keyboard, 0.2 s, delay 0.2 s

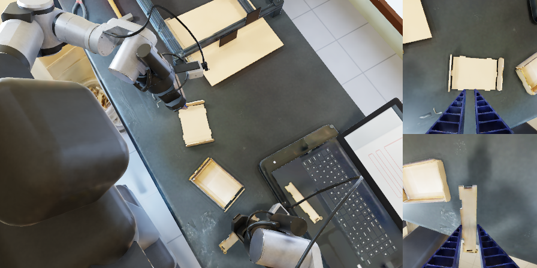R 106 959 9, -16 97 19, 65 24 -72, 27. L -49 941 377, 41 91 -7, 31 -21 -93, 16. Camera 1043, 0 96 29, 100 0 0

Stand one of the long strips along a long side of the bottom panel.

R> a3 r5 w26 i3 j3 x5 L> d8 r9 s19 k4 q2 l1 x1
